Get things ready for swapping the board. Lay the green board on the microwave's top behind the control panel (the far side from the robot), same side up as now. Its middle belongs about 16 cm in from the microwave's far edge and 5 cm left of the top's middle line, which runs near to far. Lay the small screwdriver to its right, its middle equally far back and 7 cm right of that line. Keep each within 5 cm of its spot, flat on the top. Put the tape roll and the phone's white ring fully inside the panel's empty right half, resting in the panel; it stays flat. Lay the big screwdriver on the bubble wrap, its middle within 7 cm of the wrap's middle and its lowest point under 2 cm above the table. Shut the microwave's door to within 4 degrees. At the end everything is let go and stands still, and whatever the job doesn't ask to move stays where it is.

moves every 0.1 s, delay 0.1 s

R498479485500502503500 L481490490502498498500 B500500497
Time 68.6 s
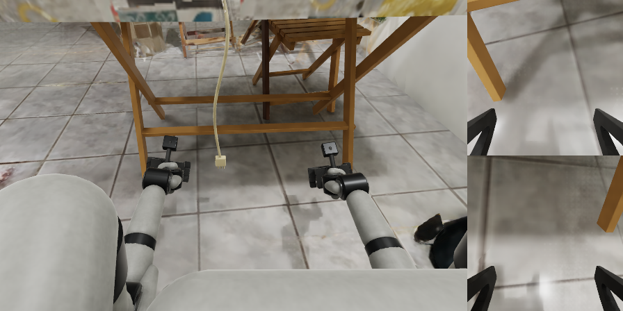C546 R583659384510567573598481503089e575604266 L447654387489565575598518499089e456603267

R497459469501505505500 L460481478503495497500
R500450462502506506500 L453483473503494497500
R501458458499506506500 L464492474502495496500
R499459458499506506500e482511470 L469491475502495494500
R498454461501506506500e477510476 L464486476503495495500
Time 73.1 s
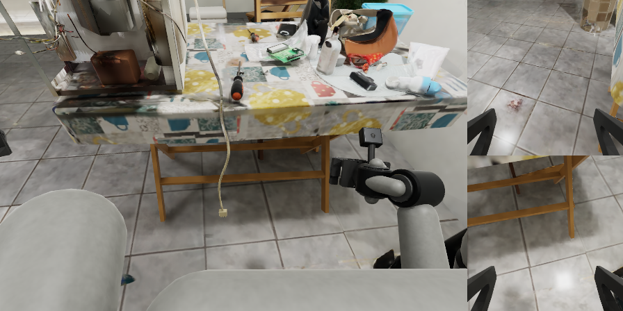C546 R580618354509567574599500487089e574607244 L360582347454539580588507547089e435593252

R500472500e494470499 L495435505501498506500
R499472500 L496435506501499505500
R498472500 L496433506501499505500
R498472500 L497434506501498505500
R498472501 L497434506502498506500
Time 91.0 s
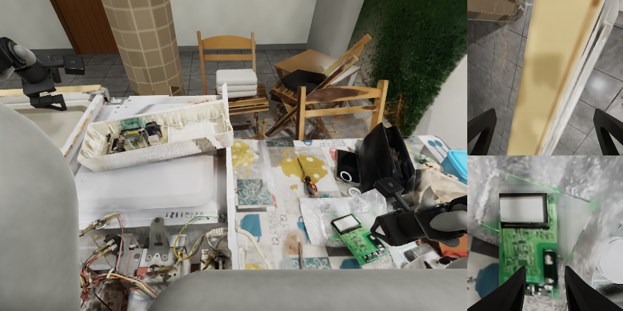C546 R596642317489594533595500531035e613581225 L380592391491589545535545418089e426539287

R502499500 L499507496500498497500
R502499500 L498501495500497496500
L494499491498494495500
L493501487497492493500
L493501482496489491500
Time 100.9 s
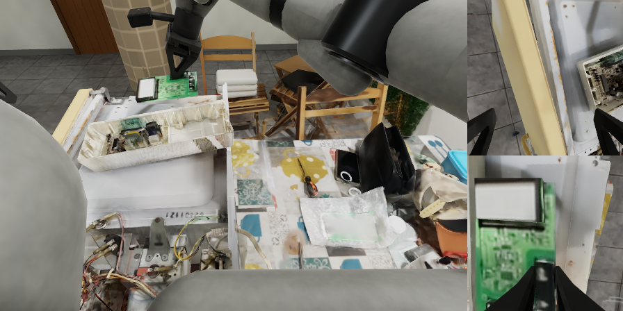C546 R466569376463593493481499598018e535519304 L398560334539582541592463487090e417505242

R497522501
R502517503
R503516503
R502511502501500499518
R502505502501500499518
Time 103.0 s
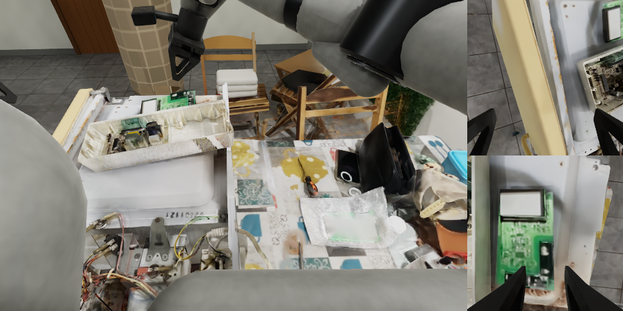C546 R469565375457590494482498598035e544520305 L398560334539582541592463487090e417505242

R578504505499518504506
R583509506499518504500
R581511503499517504506
R578511501499517505500
R577512501499517505506
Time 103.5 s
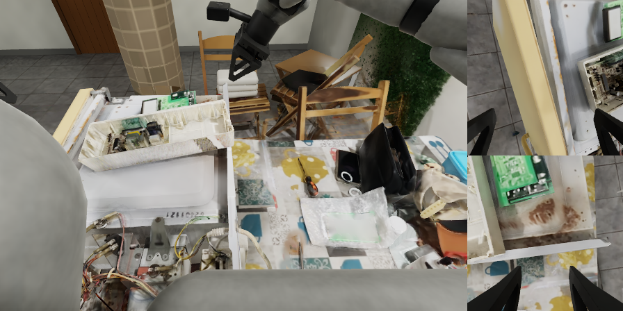C546 R504566375450586506509499600044e579522302 L398560334539582541592463487090e417505242

R577513501499517505500
R574520498498518505506 L508499505501504501494
R571527496499518506505 L516499510501509502494
R560535494497521504500 L528498518502516504486
R550539494495524502500 L539497524503521504489
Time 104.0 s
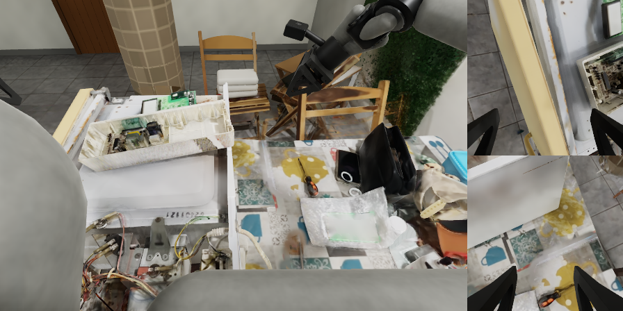C546 R540577375446581521539502592051e603528289 L401561336539584538592466480081e416505244

R535539492494525500500e516522487 L549499528503525505480
R529539492494525499500e511526492 L553500530503527505486
R522545490492525499500 L555501531503528505479
R519550488492526499500 L554503530503528505487
R516554488492526500500 L553502530505527503491
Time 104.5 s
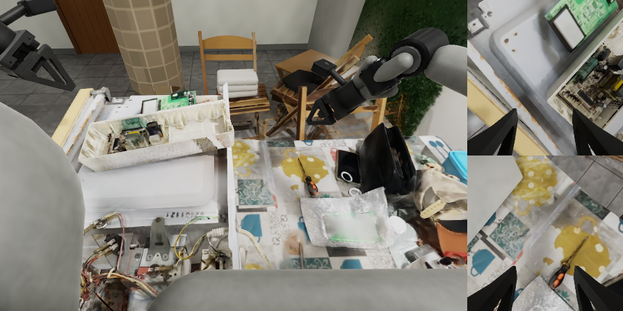C546 R556597372460584536576509564051e610539283 L424559351543587525577479440046e415512255

R512557487492525500500 L553500529506527502500
R511558489493525500500 L551500528507527502500
R512557489493526500500 L551499528508527501500
R509554488494521500500 L551500529508526501500
R518541498498519497500e475461522 L551503530508525501500
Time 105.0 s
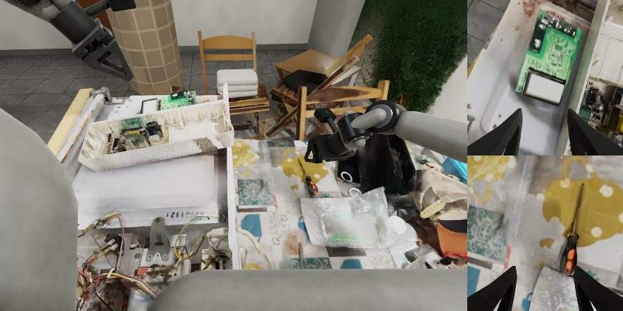C546 R561629362476590535596516525051e608550283 L448561366547587514542492410041e418522270

R520528512503512497500e480486517 L545510525506520501500
R508529508503502499500 L536515519505515500500
R497529500 L521519510502508500500e510505513
R498527494 L511520505e506501507
R500512498 L505511503
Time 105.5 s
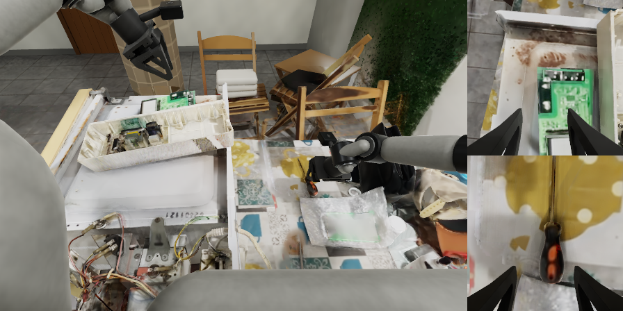C546 R567646363484591538599513512051e601546289 L465567375548587509517501401041e424529282

R499502501 L503500503
R498499502 L502498501
R498499502 L501498501
L501498501
L501498501
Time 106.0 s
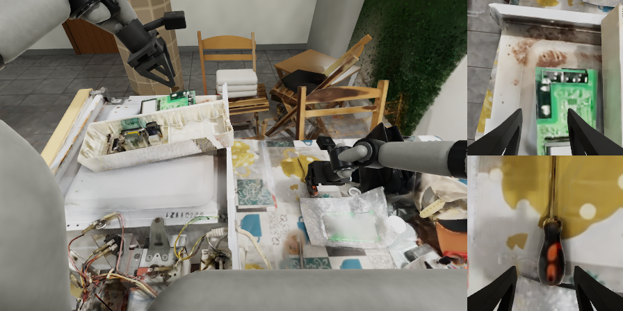C546 R567649362483591538598513512051e601548289 L466570376548587508517500401041e424529283

L501498501
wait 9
L501511499500501500500
L501522499500503500500
L501525498
L500525497
L499520498
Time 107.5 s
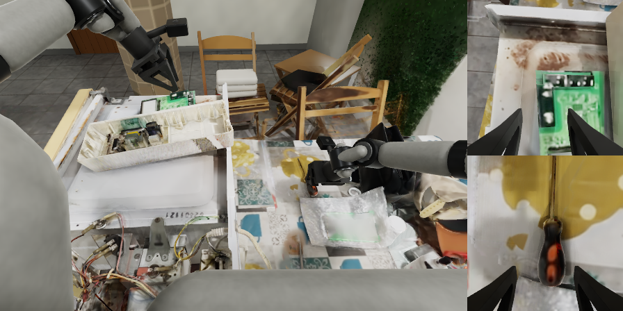C546 R567649363483591538598513512051e601548289 L467574376549587509514502401041e424531283

L499518498
L498513498499501501460
L499508498499501501460
L499505498499500501475
L498506497498500501495
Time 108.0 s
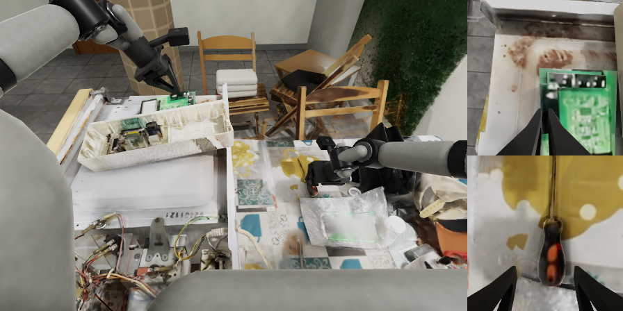C546 R567649363483591538598513512051e601548289 L467578377550586509514502401006e424533283

L498507497
L498507497
L498507498
L498497498
L498487498
L499477498
L499469499e503479499
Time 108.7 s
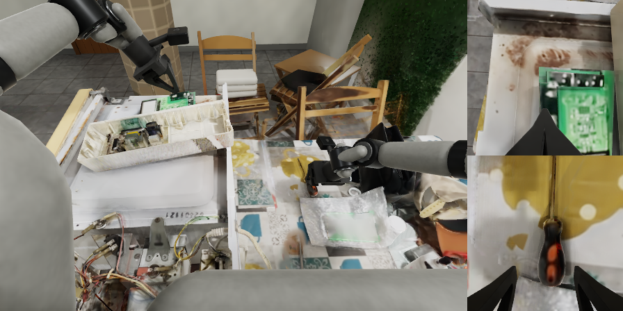C546 R567649363483591538598513512051e601548289 L467577376550587507514500401000e424532283

L500473499e503480499
L500479498
L499491498
L499498497
L500500497
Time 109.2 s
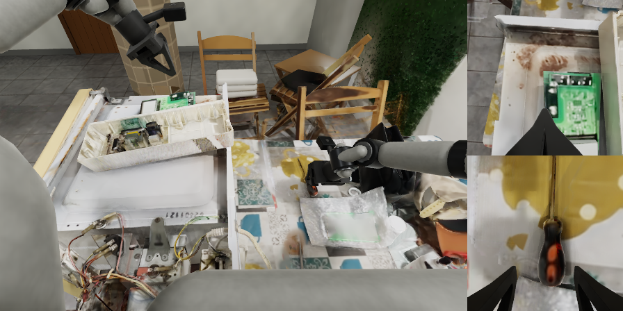C546 R567649363483591538598513512051e601548289 L466566377549587509514502401000e425527283

L500501497
L500501497
L500501497
L500500498
hold
hold
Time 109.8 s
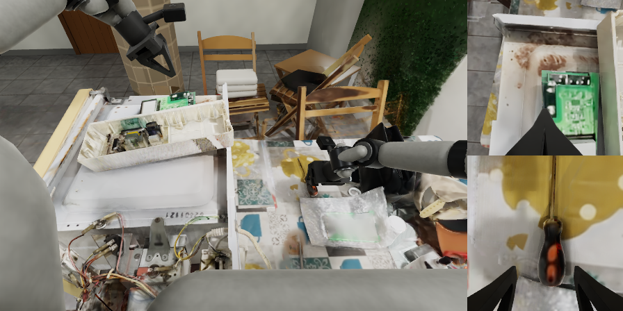C546 R567649363483591538598513512051e601548289 L466567376549587508514501401000e425526283

hold
L500504498500500504514
L501509497499500508514
L501512498500501512531
L502510500500501513521
L504510500501502508514
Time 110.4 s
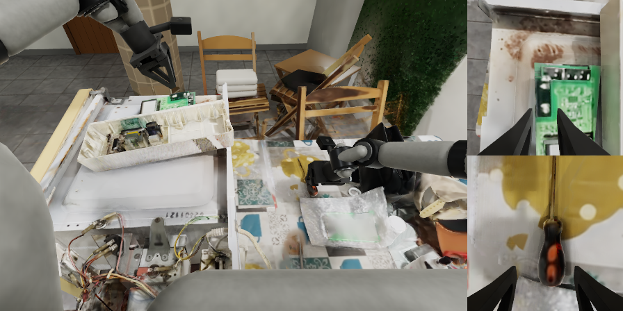C546 R567649363483591538598513512051e601548289 L466572374539592505514499401027e426526284

L503510501501502504505
L500511502e502496500
L499512502e502496500
L501504503
L500500500500500500500 B500500500
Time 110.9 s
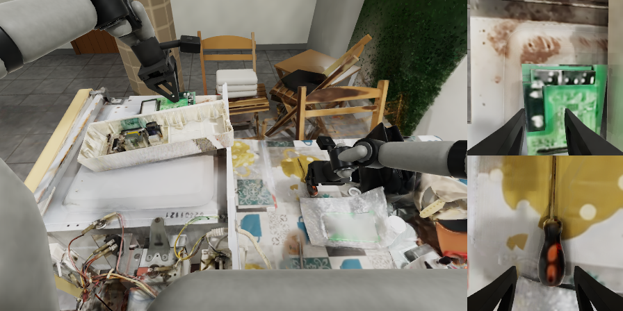C546 R567649363483591538598513512051e601548289 L467579373533594502513498401036e428525284

L500500500
hold
L500498502
L501497503502500500500
L502495504503501500500
L501496505503501500500
L501496506504500500500
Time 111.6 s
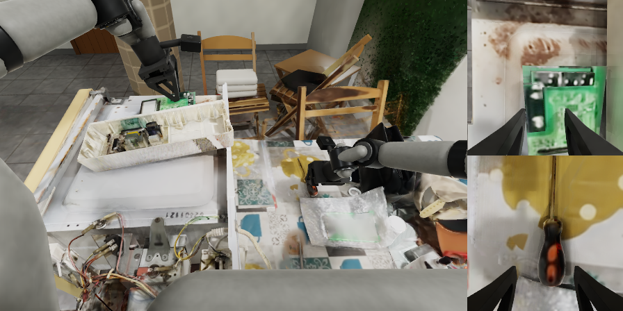C546 R567649363483591538598513512051e601548289 L467579373533594502513498401036e428525284

L500496506504500500500
L500497504
L499498503
L500498503
L500498503
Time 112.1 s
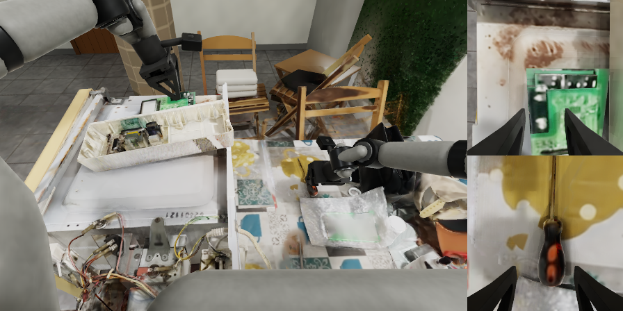C546 R567649363483591538598513512051e601548289 L468578374533594504513500401036e428526285

L499498502
L499498501
L499498501
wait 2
L500500501
L500501500
L499502500
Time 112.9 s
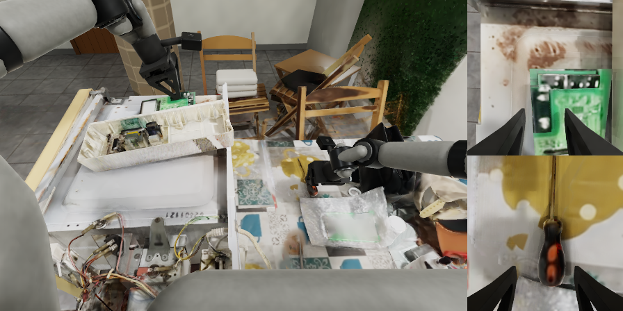C546 R567649363483591538598513512051e601548289 L468578374533594506512501401036e427526284

L500502500
L500502500
hold
L500502500
L500502500
L500503500
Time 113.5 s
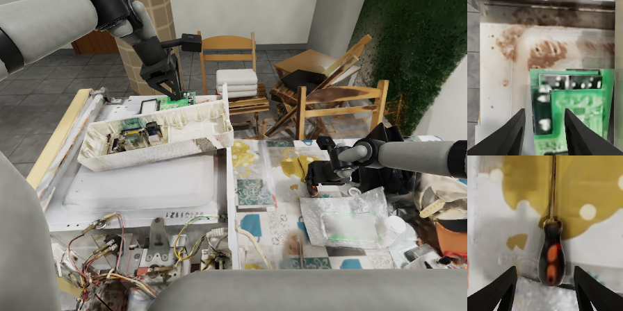C546 R567649363483591538598513512051e601548289 L468579375533594506513502401036e427526284

L500503500
L499503500e503495501
L499502500e503494501
L500502498
L502501499
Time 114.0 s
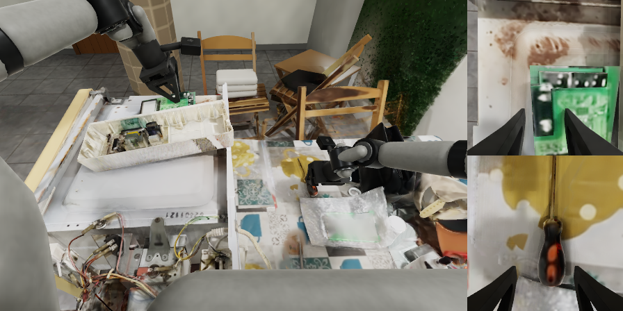C546 R567649363483591538598513512051e601548289 L467581375533594506513502401036e428526284

L502502499
L502503498
L502503499
L501503498
L502503498
L502502499
L501501499
L502501498
L502501498
L502501499
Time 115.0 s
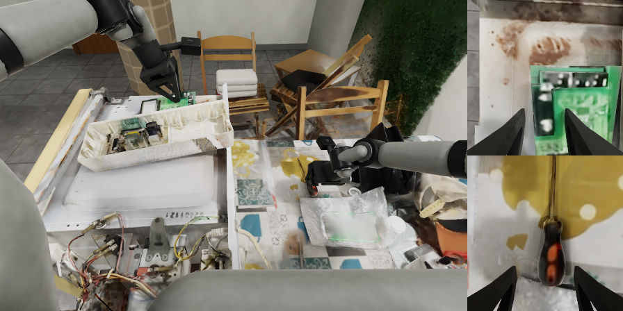C546 R567649363483591538598513512051e601548289 L467581375533594507513503401036e428526284

L500500500
hold
hold
hold
L500500499500500500464
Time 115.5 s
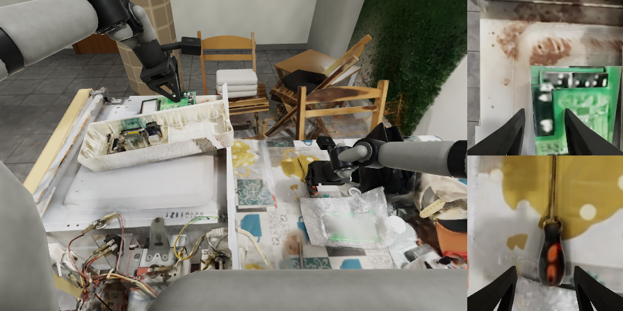C546 R567649363483591538598513512051e601548289 L467581375533594507513503401036e428525284

L500500500500500500464
L499501499500500500478
L498499498500500500483
L499499498500500500483
L500499498499500500483
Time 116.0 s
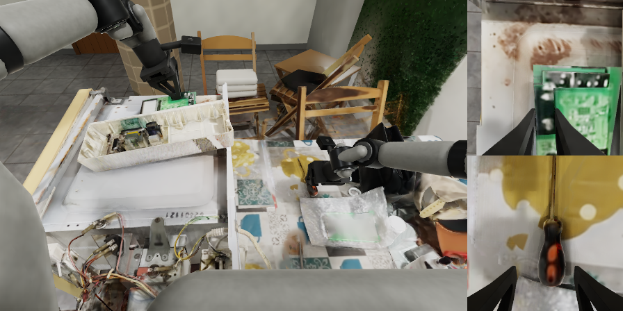C546 R567649363483591538598513512051e601548289 L467580375533594507512503401018e428525285

L499497499
L499495500
L498491502
L498489503
L498487503
L498485504
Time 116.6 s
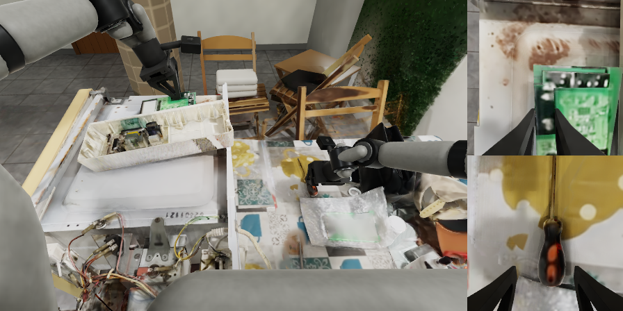C546 R567649363483591538598513512051e601548289 L467580375534594505513501401018e428525285

L498485505
L499487505
L499491503
L499492502
L499492502
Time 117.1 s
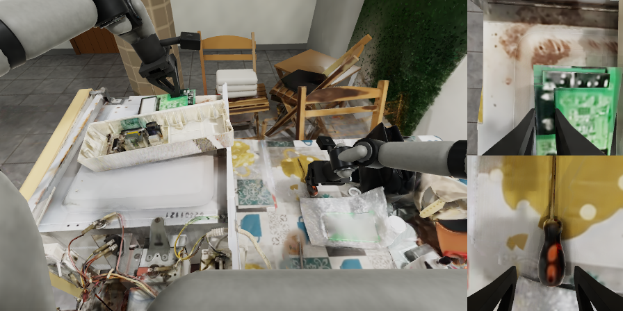C546 R567649363483591538598513512051e601548289 L467578376534594505513500401018e429525285

L499491502
L499493502
L499495501
L499497500
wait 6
L490499501501496500490
L479498502501493500490
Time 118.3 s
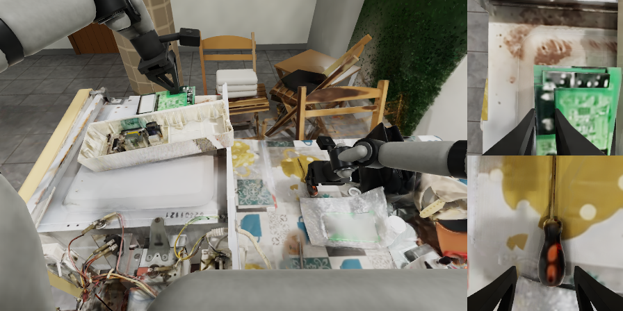C546 R567649363483591538598513512051e601548289 L466577376533594506513501401018e429524285

L468499503500489500490
L466501503500487500490
L466504501500486500490
L470504499500487499490
L478504499499491499490
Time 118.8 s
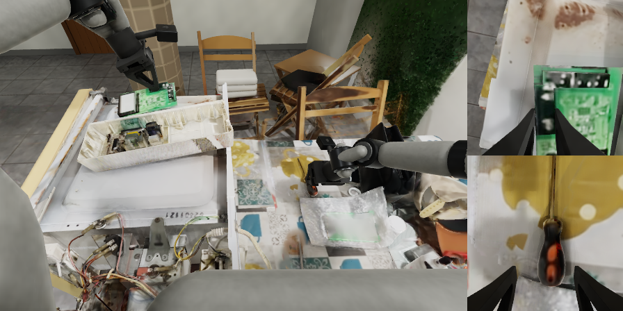C546 R567649363483591538598513512051e601548289 L453575377531594512530503405018e426523282

L482505499499492499490
L485506499500493499490
L486505499500493499490
L488504498500495500490
L493506499
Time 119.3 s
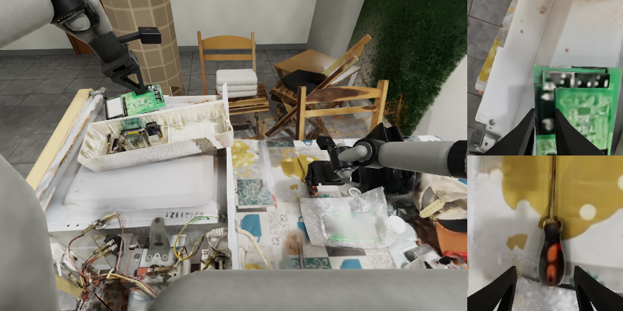C546 R567649363483591538598513512051e601548289 L445577376529594515540502408018e424523280

L494508499
L497509499500498499490
L498510499
L499510498
L500509498
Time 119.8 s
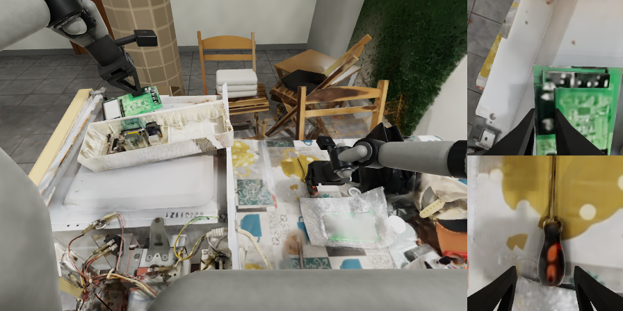C546 R567649363483591538598513512051e601548289 L443579376529594516543503410018e424523279

L500507499499500499519
L500505499499500499519
L501504499500500500517
L500504499
L500504499
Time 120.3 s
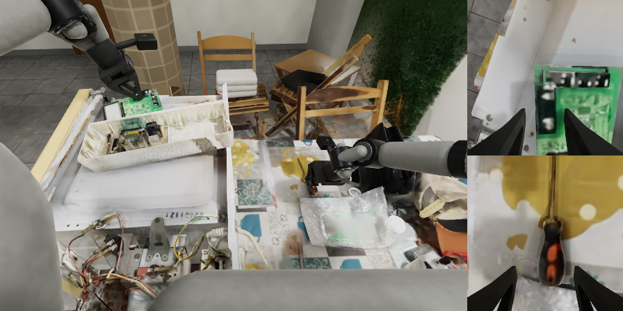C546 R567649363483591538598513512051e601548289 L442580376529594516543502410035e423524279

L500505499
L500503499
hold
hold
hold
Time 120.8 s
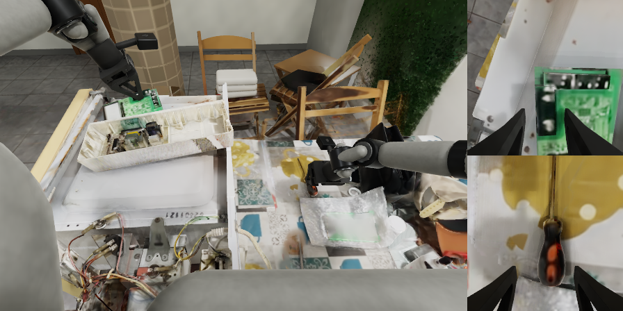C546 R567649363483591538598513512051e601548289 L442580376529594517543503410036e423523278

hold
L500487499
L500474499
L493462493499498499500
L484454487500496500500
Re495491504 L465464472500490500500
Re494489505 L453476461500486500500
R500505501501501501500 L441485454499483500500
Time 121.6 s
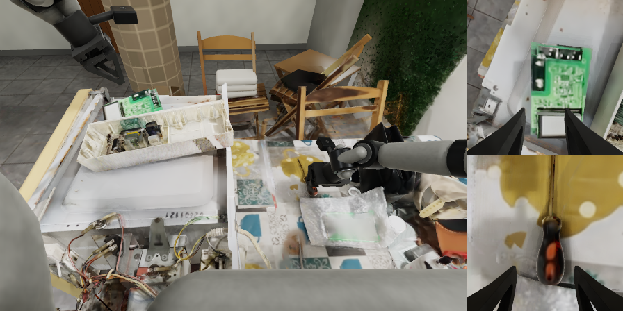C546 R567649362484591538598513512051e600547290 L435565368529594518549502413036e421515270

R500513500 L439489452499483500500
R502522494499502500500 L442488452499483501500
R502524492 L443488452500484501500
R500518496 L451488459500486500500
R499513498e490501506 L457489465500488500500
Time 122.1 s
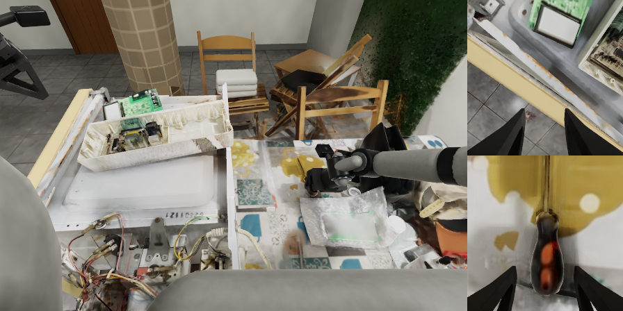C546 R567656361484591539599513510051e598550291 L407561344523594524572500431036e417506248

R500511499e490499507 L472491477500492500500
R500510499 L481494483500495500500
R500504501500500500460 L492496492
R501501499500500500460 L498497497
R501501498500500500462 L500498500
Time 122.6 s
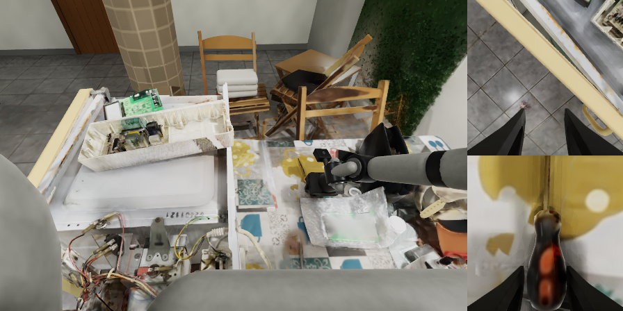C546 R567660362484591539599513510035e595552292 L396559335520594526579500439036e418503240

R501501498500500500468 L501498500
R501501498500500500468 L501498500
R502501498500500500468 L501498500
R501490499 L500498500
R501481499
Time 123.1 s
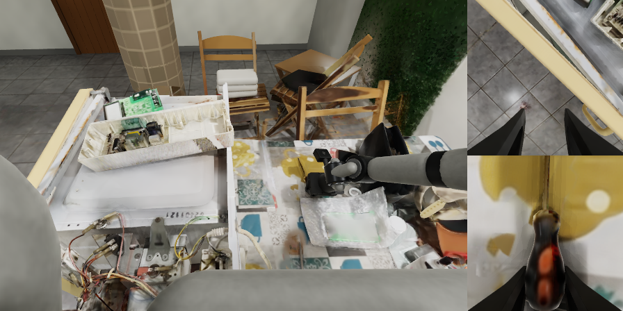C546 R567660361483590539599514510032e595551292 L396558335520594527579500439036e418503240

R501472500
R504468502
R505474501e502475499
R505480500e499478501
R503488502
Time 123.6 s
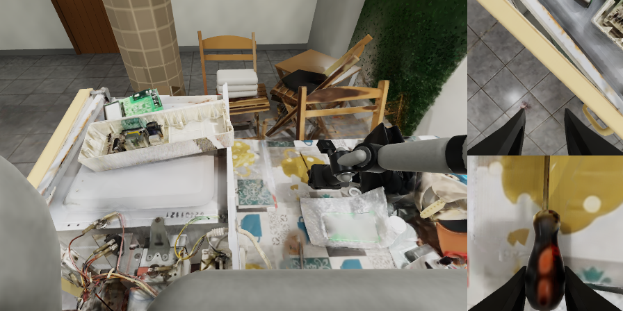C546 R567650361482591538598515510032e598544291 L396558335520594527579500439036e418503240

R500492504
R500497502
R500498501
hold
hold
R501498501
R500498501
R500498501
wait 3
R497487500500496500490
R494475499500492500490
R489458500501485500490
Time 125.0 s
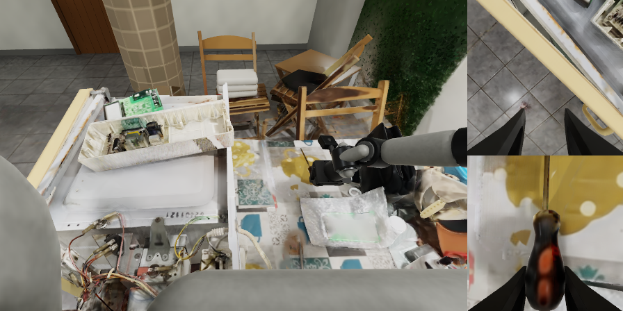C546 R566645361482591538598514513032e598538291 L396558335520594527579500439036e418503240

R487449500502481500490
R484441500502478501490
R481437500503475502490
R480437499503474502490
R480438498503475502490
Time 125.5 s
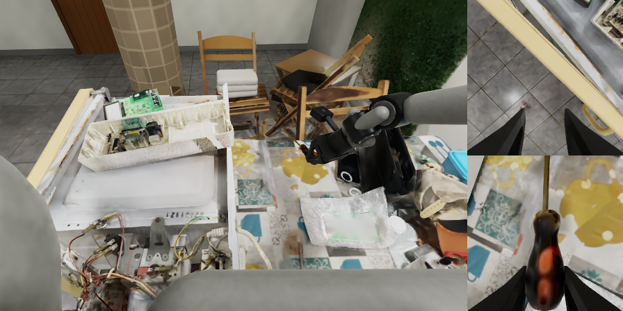C546 R558621361467589532588516545032e599522286 L396558335520594527579500439036e418503240

R478438498503475502490
R476437498503474502490
R472439501504474503490e496479492
R469441503504475503490e495484496
R466452501502475502490
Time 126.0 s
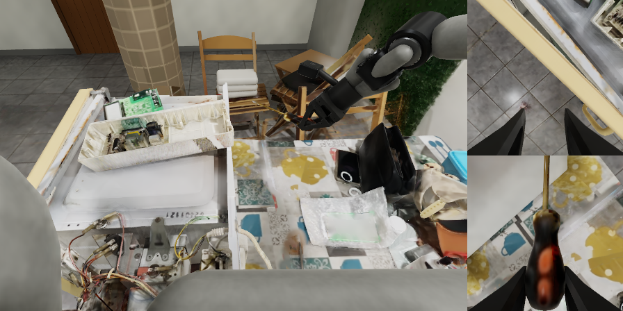C546 R543587360449585516553517583032e596507281 L396558335520594527579500439036e418503240

R464458502502475501490
R454460506502474502490
R449463508502474502490
R444472509501474501490
R440479510501473501490
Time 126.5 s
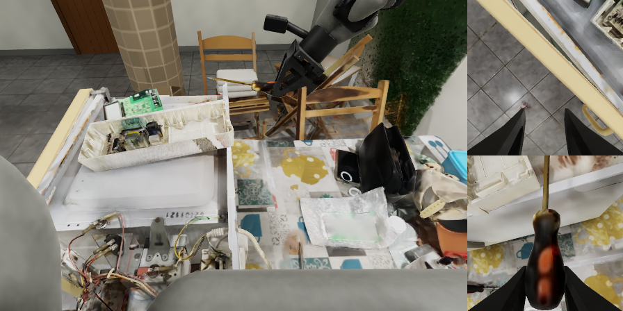C546 R522567362444582493511516598032e585503287 L396558335520594527579500439036e418503240

R434483511501473501490e453517535
R432487510500474501490e443521534
R439500507499476500490
R446510506499479499490
R458524503501487494490
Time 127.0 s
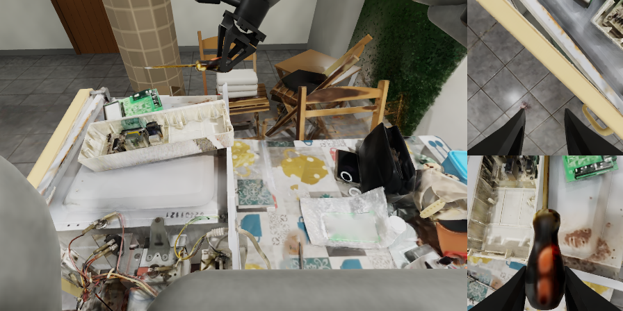C546 R492559369451583472467512594032e560510301 L396558335520594527579500439036e418503240

R468535500503494489490
R481530500503498490490
R489522500502499494490
R497510501
R500503502
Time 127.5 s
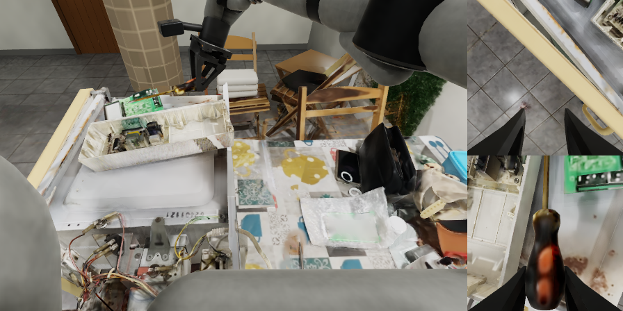C546 R481571369465589471460514590032e541515303 L396558335520594527579500439036e418503240

R501501502
R501501502
hold
hold
hold
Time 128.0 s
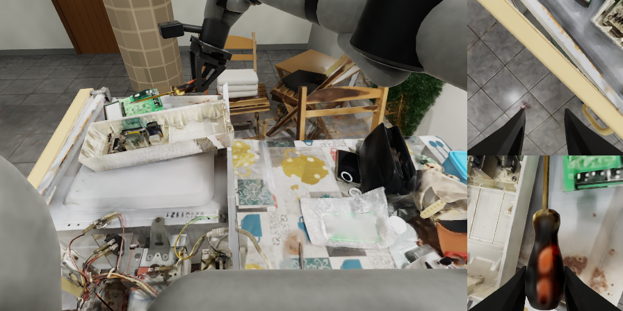C546 R481571369466589471460514591032e541516303 L396558335520594527579500439036e418503240

hold
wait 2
R501511500
R501520500
R501517498
R502514499
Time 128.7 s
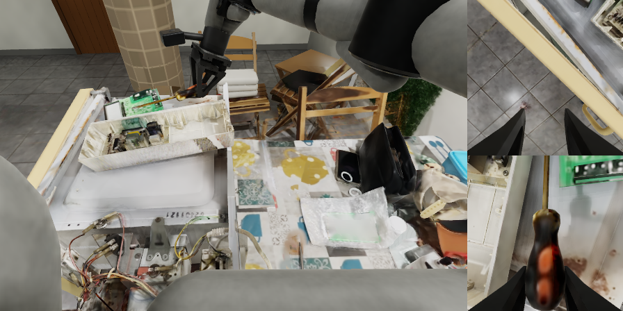C546 R481576370465589472461513591032e541518304 L396558335520594527579500439036e418503240

R501514499
R501514499
R501510498
R501507499
R501508499
